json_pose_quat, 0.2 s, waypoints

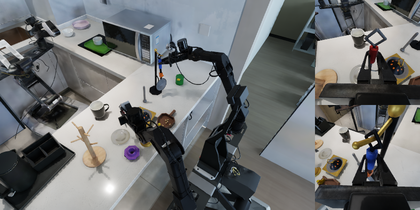R 567 -243 281, 77 52 -37, 52 -85 -10, 20. L 508 174 216, 91 -31 -26, -32 -95 0, 16. Camera -49 611 996, 41 -55 -73, -80 -60 1
{"right": {"position": [0.567, -0.243, 0.281], "rotation": [0.191, -0.802, -0.198, -0.530], "gripper": 0.020}, "left": {"position": [0.508, 0.174, 0.216], "rotation": [0.098, 0.784, -0.129, 0.599], "gripper": 0.016}}

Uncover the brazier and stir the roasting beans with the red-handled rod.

{"right": {"rotation": [0.190, -0.804, -0.198, -0.528], "gripper": 0.000}, "left": {"position": [0.491, 0.212, 0.216], "rotation": [0.106, 0.781, -0.141, 0.599], "gripper": 0.000}}
